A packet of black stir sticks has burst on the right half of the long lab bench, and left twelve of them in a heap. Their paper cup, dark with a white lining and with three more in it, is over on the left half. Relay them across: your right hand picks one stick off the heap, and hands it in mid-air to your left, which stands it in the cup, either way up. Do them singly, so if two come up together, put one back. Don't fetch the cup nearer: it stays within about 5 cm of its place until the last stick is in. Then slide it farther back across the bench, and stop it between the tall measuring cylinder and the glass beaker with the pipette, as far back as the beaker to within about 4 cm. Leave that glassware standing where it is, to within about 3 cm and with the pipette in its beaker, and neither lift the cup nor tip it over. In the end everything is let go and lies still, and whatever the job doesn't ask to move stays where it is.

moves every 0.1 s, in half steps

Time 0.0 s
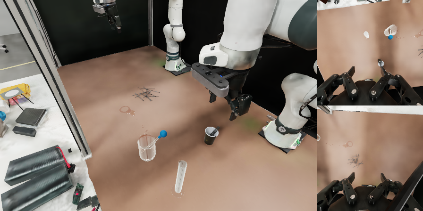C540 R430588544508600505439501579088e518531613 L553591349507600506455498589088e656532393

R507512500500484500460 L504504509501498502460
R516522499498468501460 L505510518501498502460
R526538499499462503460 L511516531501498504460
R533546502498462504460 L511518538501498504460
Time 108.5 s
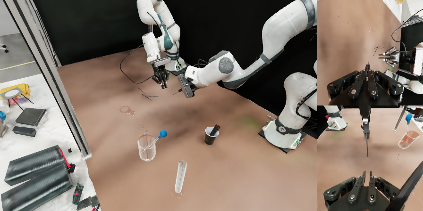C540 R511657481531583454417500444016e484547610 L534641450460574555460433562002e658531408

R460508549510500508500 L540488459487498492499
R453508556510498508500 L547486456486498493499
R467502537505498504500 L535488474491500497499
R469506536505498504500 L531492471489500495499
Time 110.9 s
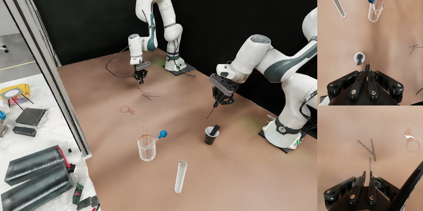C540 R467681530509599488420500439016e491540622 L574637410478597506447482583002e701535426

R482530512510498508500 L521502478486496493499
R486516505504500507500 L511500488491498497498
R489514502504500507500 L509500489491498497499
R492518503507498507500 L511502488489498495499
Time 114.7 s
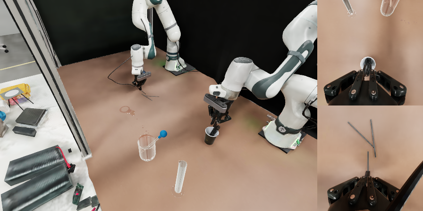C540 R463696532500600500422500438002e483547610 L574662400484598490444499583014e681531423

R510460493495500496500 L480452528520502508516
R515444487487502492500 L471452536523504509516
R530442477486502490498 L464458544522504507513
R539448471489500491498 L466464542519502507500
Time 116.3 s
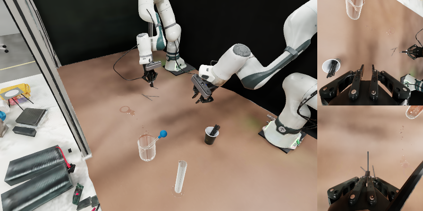C540 R490670503516596475419498441002e490542615 L551641429468590531452457576030e677529414

R532486469 L475498527511502505500
R529486468495502496498 L477498523511502505500
R536486461491502494498 L471496532513500505500
R553480447490502492498 L459494547516502506500
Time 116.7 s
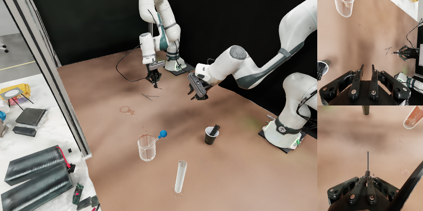C540 R498667495519593470419498442002e489543612 L545640436465586538454449572030e672529412

R532488469497500495498 L474500525509502503500
R525488469495500496498 L479500519508500504500
R535486459494502494498 L478500525512500507500
R552484445492502491498 L471502536514502507500
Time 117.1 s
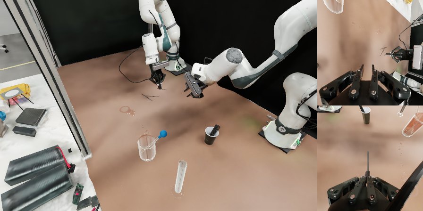C540 R506664487523591466418499442002e488544608 L541639442463581545456442569030e667529410

R531490467495500496498 L478506517509502503500
R524488467494502494498 L480504516511500505500
R530486463490502492498 L480502523514500507500
R540486459490500492498 L481506525514502507500
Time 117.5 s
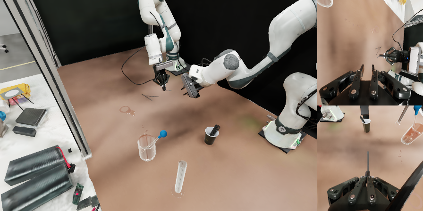C540 R512662480526588461418499443002e487546604 L537640446461576551459435564030e663530409

R531490467493502493498 L481510518514502507500
R521490471493502493498 L481506515516502506500
R521490471491500494498 L485508517516502506500
R517492479491500494498 L486508512513502505500
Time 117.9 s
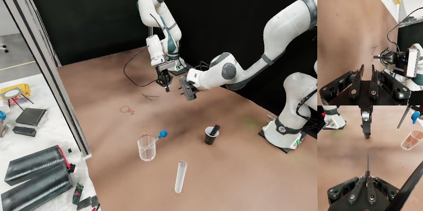C540 R518659473530584455417499444002e485548601 L534641450458568560463427557030e657531407

R510492483491502494498 L490506510512500507500
R511494488494502494498 L491506508512500507500
R509496489494500494498 L493504507511500505500
R509496489495500496498 L493506504507500503500
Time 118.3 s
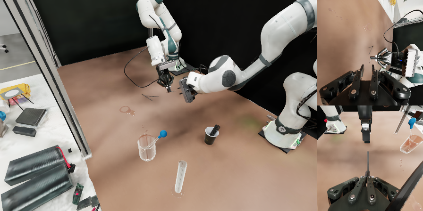C540 R520658470532581451417500445002e484550600 L533642452456562565466422552030e655532406

R507496488495500496498 L492508503
R507494488496500498498 L493508507
R508494490 L493508507
R504498495 L494504502
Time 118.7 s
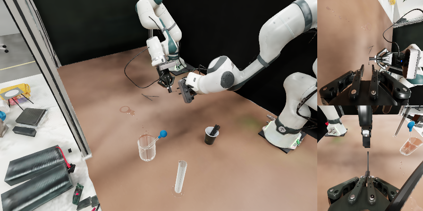C540 R521658468534579449417500445002e482552599 L532643453456561566466421551030e653532406

L496504498
L499504498
L499504498
L499504498
hold
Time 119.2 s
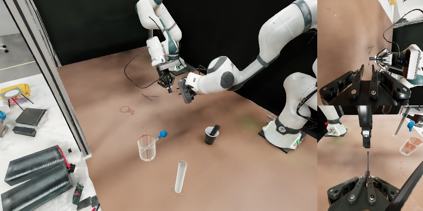C540 R521658468534579449416500445002e483552599 L532643453456561566466421551030e653532405

hold
hold
hold
L489510512500502500492
L480518523501502502492
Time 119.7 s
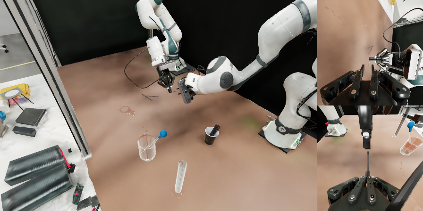C540 R521658468534579449417500445002e483552599 L531644454456561566466421551025e651533405

L476524526500500500486
L482520520500498500492
L492508513500500500488
L496502508501500502494
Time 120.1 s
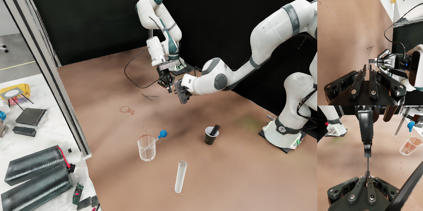C540 R521658468534579449417500445002e483552599 L528648458456561566466421551013e645535405

L498500501500500500487
L500500500500500500492
R499500503500500500514 L500500500500500500493
R498500501499500498514
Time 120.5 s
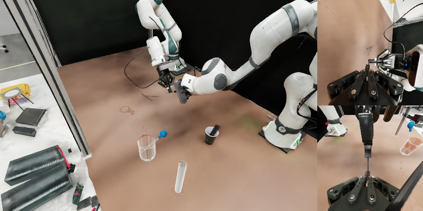C540 R521658468534579449417500445008e483551599 L527648458456561566467421551002e646535405

R488496518500500500513 L512492485496500498500
R478494532 L521480474492500496500
R462498550506498506500 L537472458486498493499
R452502554510496510500 L545472455482498491499
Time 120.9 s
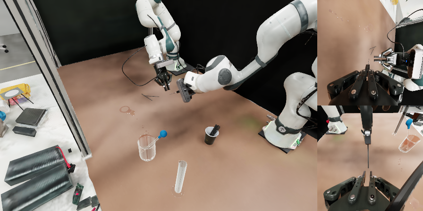C540 R515657475532581451417500444016e482550606 L532644452457567561464426556002e653533406

R460500544510496510500 L539480461482498491499
R462502540508496509500 L539484461484498491499
R455510545510496508500 L545490455484498491499
R444512550511496509500 L553488450483500492499
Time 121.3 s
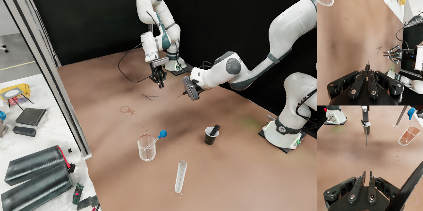C540 R506659485528586458419498442016e483547612 L540641443460576551459435564002e664530409

R468506531506498506500 L535486469489500495499
R470510530507498507500 L533492470489498495499
R461516536508496509500 L541496460486498493499
R440520548510496510500 L556492447482498491499
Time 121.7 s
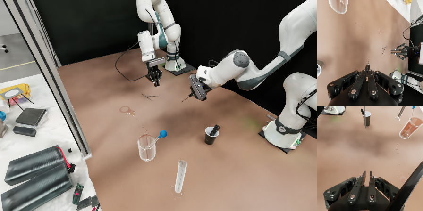C540 R497661492524590464420497440016e485545616 L548639435463582543456443570002e674529411

R463510527504498507500 L539488469489500495499
R469516526506498506500 L535496469489498495499
R463522530508496509500 L539500461487498492499
R443530544511496509500 L555496449482498491499
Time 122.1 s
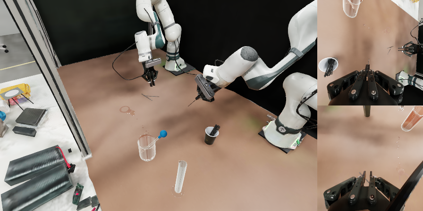C540 R491665498521593469422497438016e486544618 L554639429466586537454450574002e682529414

R462516526506498506500 L537492470489498495499
R467520522506496506500 L536498471489498495499
R460530527508496509500 L542502462486498493499
R445542537511496509500 L555498449482498491499
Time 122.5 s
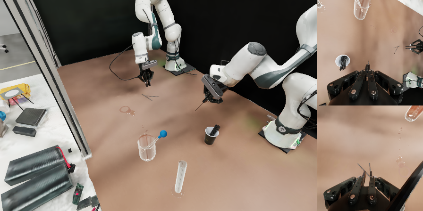C540 R482670505517595475423497436016e486544619 L562638421469591528451459577002e690531418

R466524518506496506500 L536496471488498493499
R472528516507496507500 L531500471487498495499
R466538521511496509500 L536504464481498493499
R462542523511496509500 L540500463483496492499
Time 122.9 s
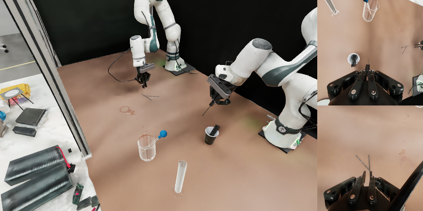C540 R474678511512598483426497433016e485545615 L571637413473595516449472581002e698534423

R473536511511496509500 L534498472483496492499
R481534508511496509500 L525502473482498491499
R483534507511496509500 L524504472482498491499
R486526505511496509500 L521500478483498492499
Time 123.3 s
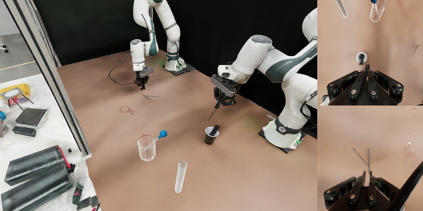C540 R470684514507599491428498430016e484546610 L576638408478598504447484583002e702536428

R491524504510496508500 L517500482484496494499
R494520499507498507500 L514502485486496493499
R493518500506498506500 L513502487487498495499
R493516500506498506500 L510500486489498495499
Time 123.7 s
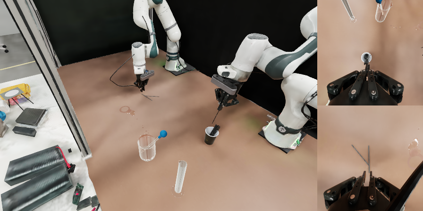C540 R470688515503600497430500429016e484548606 L578638405482598495445495584002e703538431

R496516498506498506500 L511498488491498497499
R496516498506498506500 L510500486492498496499
R496514498 L508500490493498497499
R495508496 L504500495
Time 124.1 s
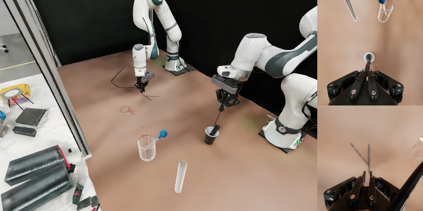C540 R469690514501600500431500428016e484549604 L580638403484598490445499583002e703538433

R496504498
hold
hold
hold
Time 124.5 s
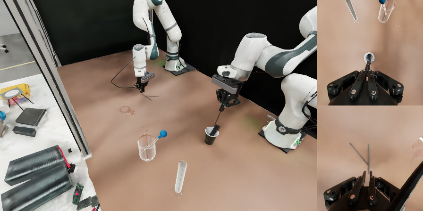C540 R469690514500600500431500428016e483549603 L580638403484598490444500583002e703538433

hold
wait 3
R500514500 L496524498
R498528501 L492550496499500498499
R500528500 L487572492
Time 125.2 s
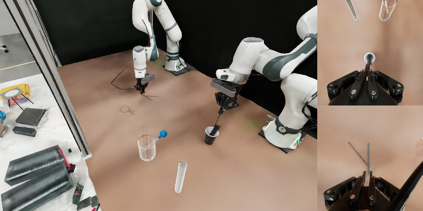C540 R469693514500600500431500428016e482551602 L580642403485598489444501583002e701537433

R499516498 L484574491
R497506499 L487560492
R500506500500498500495 L488562493
R500508500500498500495 L487566492
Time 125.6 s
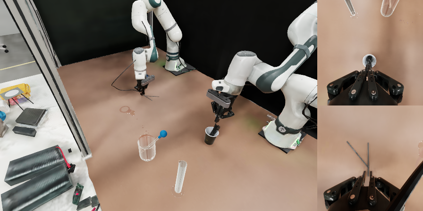C540 R469696514500600500431500427014e481552601 L577657401485598489444501583002e688533428

R499504498500500500495 L489552495
R499502498 L492536496
R500502500 L493524497
L494522499
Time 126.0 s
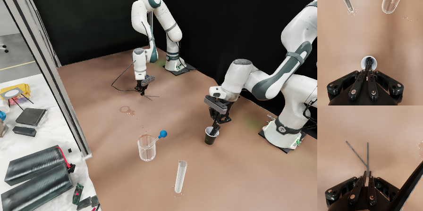C540 R469696514500600500431500428011e480553601 L576665400485598489444501583002e679531424

R500502500 L496516498
L499504498498500501514
R500502500 L499500503498500501512
R500502500500500500489 L498488501500500500510
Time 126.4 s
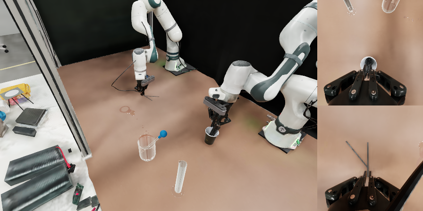C540 R469697514500600500431500428010e480553601 L575666400485598489444501583014e678531423

R500502500500500500489 L499478498
R500492500500500500491 L494460509507502503500
R504482502 L491452518513502505500
R509458496494502494500 L481448530523502509516
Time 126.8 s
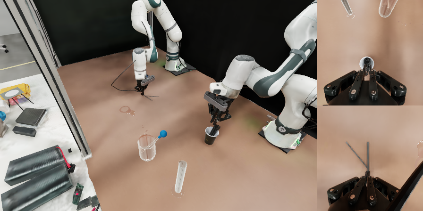C540 R469695513500600499431500428003e481552602 L573657402482598494445495583015e684531424

R515442494489504491500 L472446533526502509516
R530432484485506488498 L461446546527504511513
R548432475485506488498 L457446554527504511500
R557442464488504489498 L458458552523504509500
